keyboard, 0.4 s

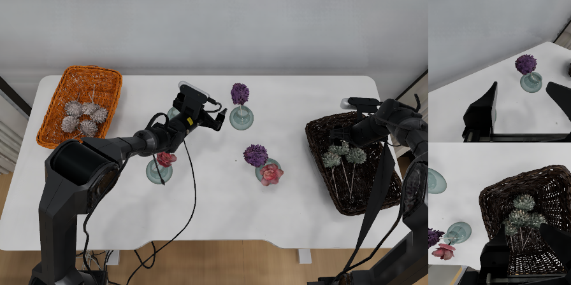R 377 779 373, -7 98 20, 100 8 -3, 69. L -6 763 485, 47 48 74, 85 -1 -53, 99. Camera 907, 1 90 43, 100 -1 0

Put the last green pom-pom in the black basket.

R> a15 r33 s21 i4 l1
